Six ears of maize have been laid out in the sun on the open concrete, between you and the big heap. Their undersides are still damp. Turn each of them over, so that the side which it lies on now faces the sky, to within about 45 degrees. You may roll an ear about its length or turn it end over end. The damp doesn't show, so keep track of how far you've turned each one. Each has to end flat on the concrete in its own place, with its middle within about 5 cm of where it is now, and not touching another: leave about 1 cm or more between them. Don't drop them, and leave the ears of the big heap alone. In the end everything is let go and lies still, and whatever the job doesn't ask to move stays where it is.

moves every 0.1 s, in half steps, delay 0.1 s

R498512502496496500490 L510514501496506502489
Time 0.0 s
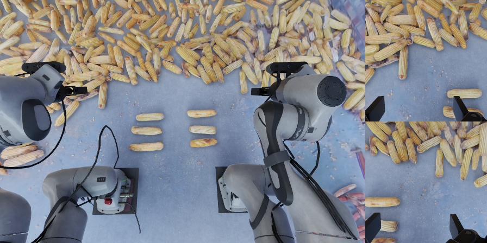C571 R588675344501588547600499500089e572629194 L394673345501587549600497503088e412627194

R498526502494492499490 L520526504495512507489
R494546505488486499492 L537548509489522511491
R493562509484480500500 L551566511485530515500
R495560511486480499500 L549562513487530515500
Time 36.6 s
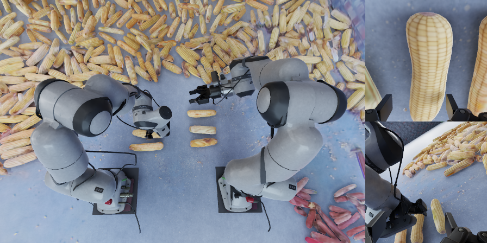C571 R511731365404525489504551586078e582616304 L447781332458591500499500400072e428617301

L503408466500502504500
L509422447501500506500
L516436438
L526446431501500506500
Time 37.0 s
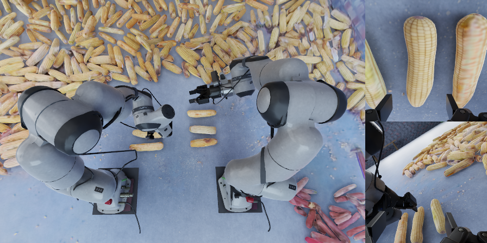C571 R511731365404525489504551586078e582616304 L450771326457590500501500400072e427610290

L528452433501500506500
L527458441501500506500
L522464452
L516470460503500506500
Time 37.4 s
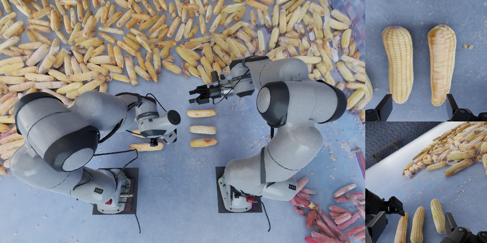C571 R511731365404525489503551586078e582616304 L456766316456590498502499400072e428608283

L511474469
L508478473
L506480479504498504500
L504482482504498504500
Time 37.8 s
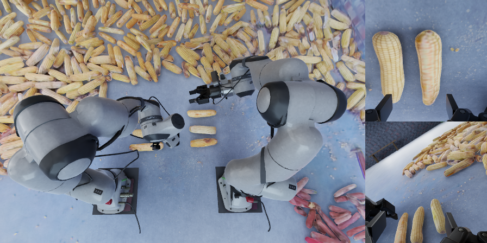C571 R511731365404525489503551586078e582616304 L459764312455589498503499400072e429607280

L504482482504498504500
L504482484504498504500
L504482484504498504500
L501484488504498504500
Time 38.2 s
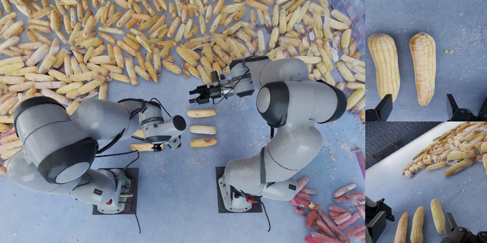C571 R511731365404525489503551586078e582616304 L460764309455589497504498400072e429606278

L499486492504498504500
L496486496504500504500
L496488498
L496488498
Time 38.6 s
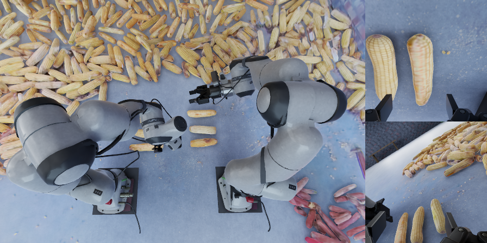C571 R511731365404525489503551586078e582616304 L461763309455589497504498400072e429606278

L496488498
L496488498
L498490498
L498494500
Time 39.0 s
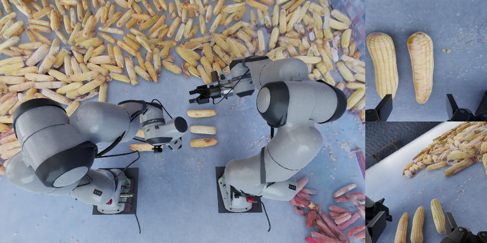C571 R511731365404525489504551586078e582616304 L460762308454589498504500400072e429606276

hold
hold
hold
hold
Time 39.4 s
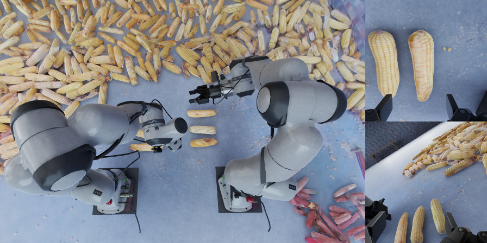C571 R511731365404525489504551586078e582616304 L460762308454589499504501400072e429606277

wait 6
L488530497
L476558496
L465584495
L474578496
L477586494
L480592496
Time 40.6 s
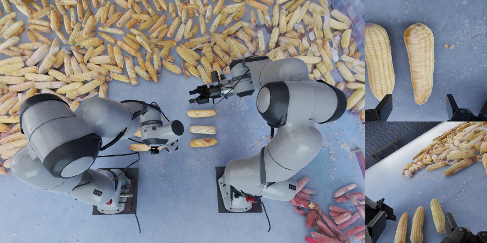C571 R511731365404525489504551586078e582616304 L454770307452588498505500400072e431609284

L482590498
L489598495
L500602496
L510594499
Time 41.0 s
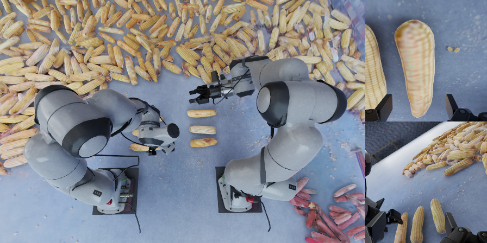C571 R511731365404525489504551586078e582616304 L449782307452588498505501400072e434615294

L516584502
L516564502500502496460
L516546504500502496460
L515528507502504496460
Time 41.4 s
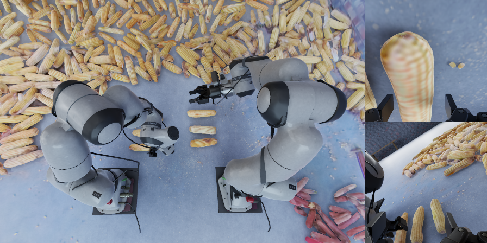C571 R511731365404525489504551586078e582616304 L449790306452588497506500400059e438621301

L515518507502504496460
L513510505502504496460
L510508503502504496460
R500500500 L519484508501502488460
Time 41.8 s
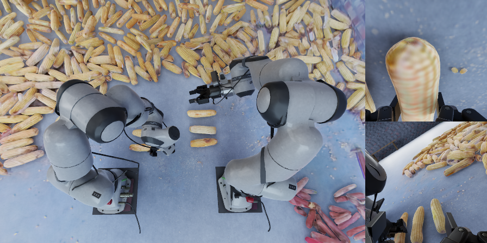C571 R511731365404525489504551586078e582616304 L450791307452588497506500400047e438622302

R498500500 L527460512498500480460
L540434518495496468490
L540410524492496461490
L529404527494496460490
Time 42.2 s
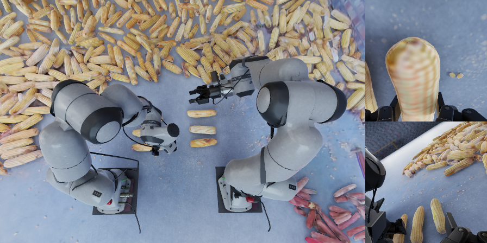C571 R510732365404525489504551586078e582616304 L456787308461592492510496401046e434618299

R496498502 L522404540496496458490
R494498503 L523410548498496456490
R494500503 L520428544498498462490
R490500501 L521432552500500462490
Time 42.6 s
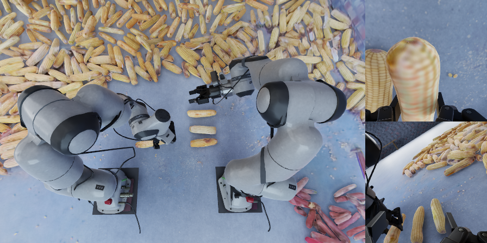C571 R510731365404525489503551586078e581616304 L461775314481597486515489402046e424610290

R486500501 L527434556500498460490
R484498501 L527442554501500464490
R480498504 L524440562501498464490
R476498504 L526440568500498462490
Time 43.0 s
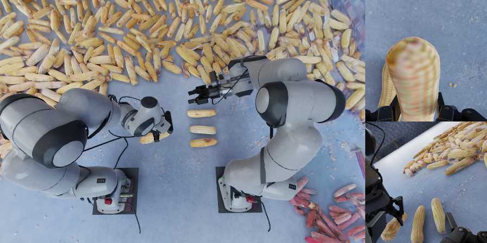C571 R509732364404526488503551586078e581616304 L466766320501598482518482403046e420606283

R476496506 L526446564501498466490
R474496506 L531442569501498466490
R472496507 L535436571496498462490
R474496506 L534442561497500466490
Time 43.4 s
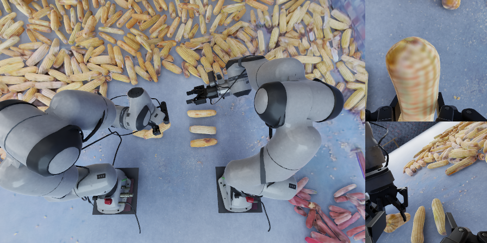C571 R506732364404526488503551586078e580616305 L470760329520596481519477404046e418605279

R472498507 L534438567496498462490
R471498507 L537434571494496460490
R474498506 L532442561495498464490
R471498507 L533440569494496462490
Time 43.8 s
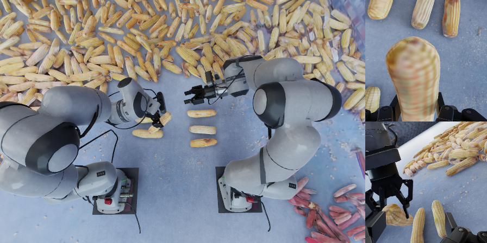C571 R503732364404526488503551586078e579616305 L474752337538590479518471406046e416604279

R469498507500504504500 L533438573494494458490
R472498507500506504500 L528448564494494462490
R471500507 L529448572494494458490
R468502505 L529446578492492453490
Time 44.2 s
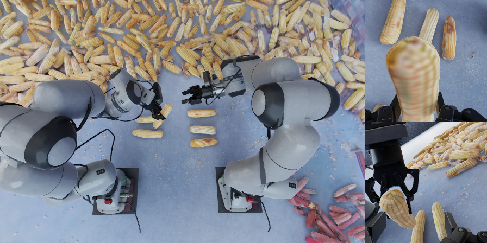C571 R500731365404526488503551586078e578616305 L478744345553582479517465408046e413605282

R472502505 L524456566494494460490
R470502505 L521454574494494456490
R468502505 L519452577494492454490
R472502505 L516458567494494460490
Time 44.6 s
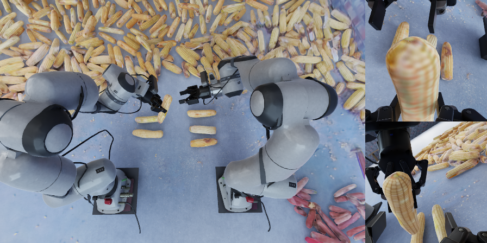C571 R496731364404526489503551586078e577616305 L481738354569570479514459410046e409607287

R471502507 L512458567494494460490
R472502507 L510462561494494462490
R473502509 L510462559495494464490
R477502508 L505468552495494470490
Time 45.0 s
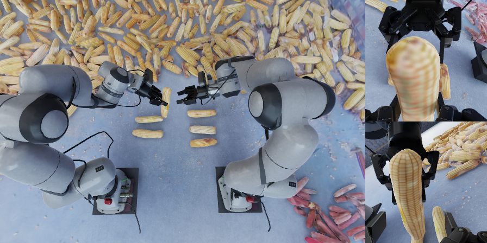C571 R493732364404526489503551586078e576616305 L482733361580557479510453412046e403610293

R479502508 L504472546498496474490
R483502508 L502474538498496480490
R485502507 L501476532500498484490
R485502507 L499476530501498486490
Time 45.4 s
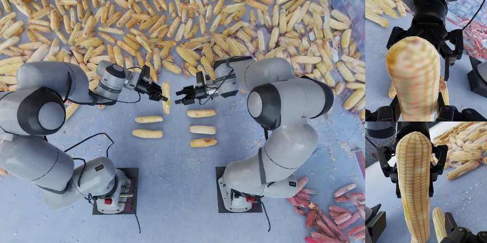C571 R492732364404526489503551586078e575617305 L483730366585549480508451413046e400613297

R485500507 L497476528501498486490
R485500507 L497476528501498486490
R485500507 L494480527501498488490
R487502507 L494484523501500490490
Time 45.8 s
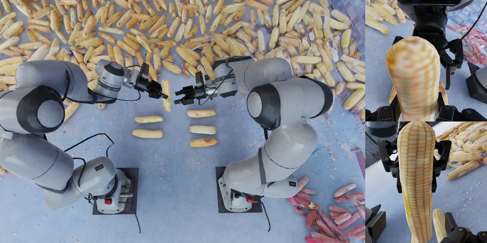C571 R491732364404526489503551586078e575617305 L483727368587546481507450414046e399613298

R489502507 L496488518501500492490
R491502509 L495492515501500494490
R491502509 L495492513501500494490
R491502509 L495494511
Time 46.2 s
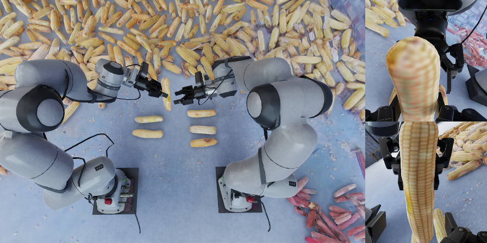C571 R490732364404525489504551586078e575617306 L484727369588544481507450414046e398614299

R493502507 L495492511
R496502504 L495494511
L495496509
L498498504
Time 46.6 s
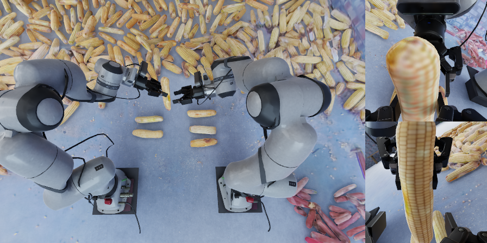C571 R489732365404525490504551586078e575617306 L483726370588543481506450414046e398614299

hold
R504498500
R504498500
hold
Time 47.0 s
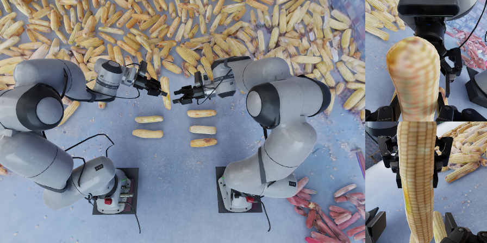C571 R489732365404525490504551586078e575618307 L483726370589542481505450414046e397615300

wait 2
R500498496
R500498496
R473506492
R449512491
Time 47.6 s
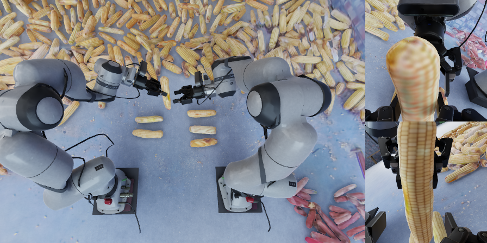C571 R489732365403524491504550586078e575618307 L483726370589542481505450414046e397615300

R429520489
R416526488
R431524492
R452518499
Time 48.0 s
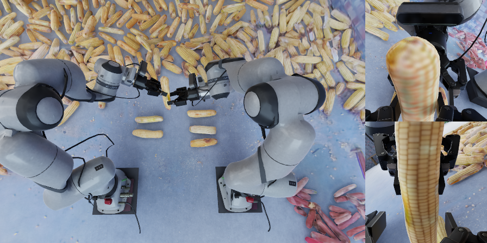C571 R479734363403524490504551586078e573619308 L483726370589542481505450414046e397615300

R476512506500498498460
R493508511500500498460
R499506512500500498460
R499506508500500498460
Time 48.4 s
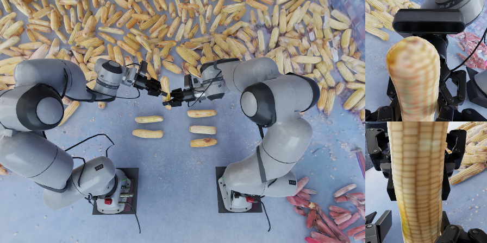C571 R476735363403524490504551586056e571620310 L483726370589542481505450414046e397615300

R498504504500498498460
R494500497500498500460 L496502502
R496498496498498500460 L492500505500498502531
R500498496498498500460 L488498505500498502531
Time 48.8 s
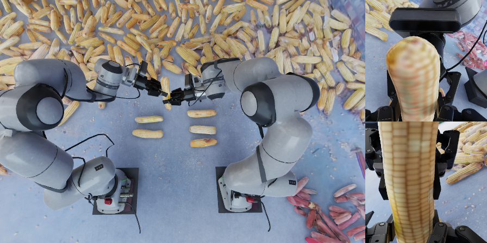C571 R477735364404525491505550586045e571620310 L483726370589542481505450414046e397614299

R513496491501494492460 L475492508500498502531
R525496486504492484490 L461486510500500502524
R538500472507488467490 L447480509500500502514
R545502462510486455490 L436476508498500500505
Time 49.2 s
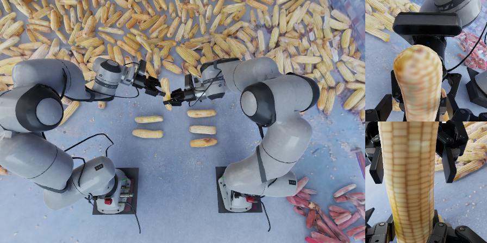C571 R478737363405529488504549587045e570619308 L480723372589542483506451413077e397614298

R539504442513486447490 L420490500498500500500
R531506427513486445490 L405506489498500498500
R524502433510488457490 L418514484
R515510428510488457490 L413524476498500496500
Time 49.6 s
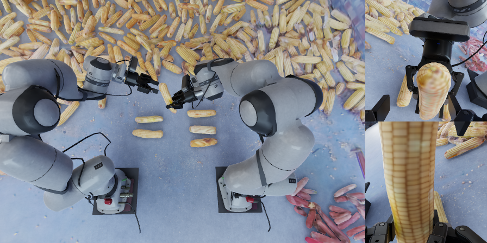C571 R481741356415551484508542591045e567614301 L470721374590540485508451413077e395613296

R509522427512490455490 L411528472500500496500
R509520441510492461490 L429526473
R496526438510492461490 L425526471500500496500
R490530437510490457490 L421526471500500496500
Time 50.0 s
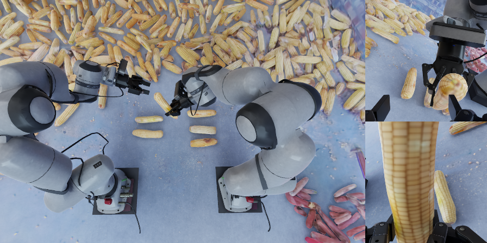C571 R480745347427566482509536593045e562611294 L459723373592538489510451413077e392613295

R493526448511492463490 L433524470
R485530445511492463490 L429524471498502496500
R479534446512492461490 L429526471497502494500
R481532452511494463490 L435526472
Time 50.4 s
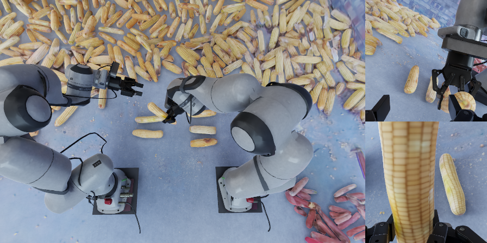C571 R476752339442579481509529595045e557610292 L450724372593536492511451414077e389613294

R473538448511494463490 L433528474499502494500
R467544449512494461490 L433528474499502494500
R470544455511494465490 L441528475499502494500
R466548455513494463490 L441528475497502494500
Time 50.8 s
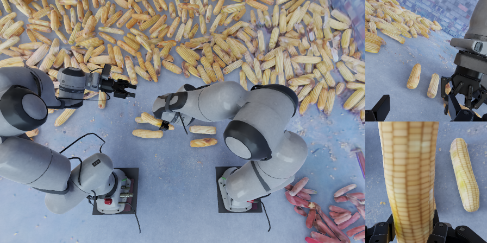C571 R470758330459590483508523597045e550612290 L440725371594534494513451414077e386614293

R464550455513494463490 L441528475497504494500
R465546467513496467490 L446526477497504494500
R457546466513496467490 L446526479499504494500
R455548466513494465490 L444524481499504492500
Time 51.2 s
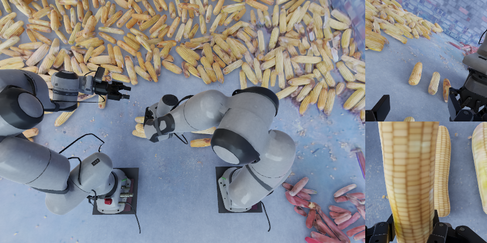C571 R465765320477596485506516599045e540615288 L433727369594533497514451414077e383615293

R459542474513496467490 L452524482499504494500
R459544466511494463490 L452524482497504494500
R458546462512494459490 L452526482497504494500
R468536475511496465490 L460524482497506494500
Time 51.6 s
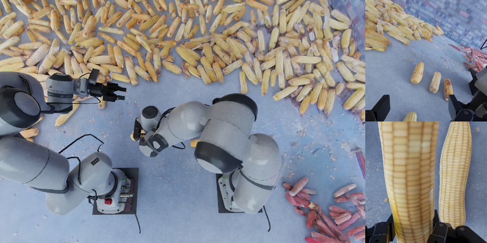C571 R459772312495599490502510600045e529619283 L427728369595531499515451414077e380616293

R468540477512494461490 L460524482497506494500
R470544479514492456490 L460524482499506494500
R477548488514492456490 L462524483499506494500
R475552494514494460490 L464524483499504494500
